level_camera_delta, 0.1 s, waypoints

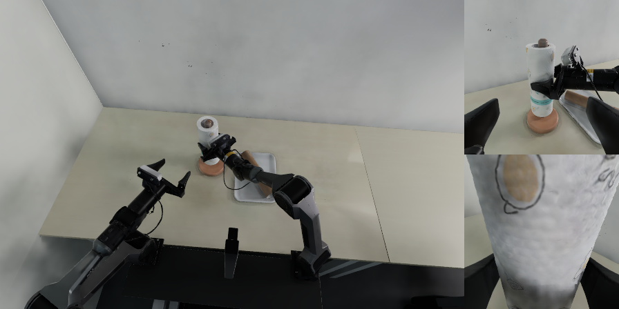R -77 832 609, -61 22 76, 78 0 63, 80. L -179 737 415, 46 20 87, 88 0 -47, 99. Camera 1030, 2 84 54, 100 -2 0

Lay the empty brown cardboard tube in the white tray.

R501535499500499501459 L501500499500500500501
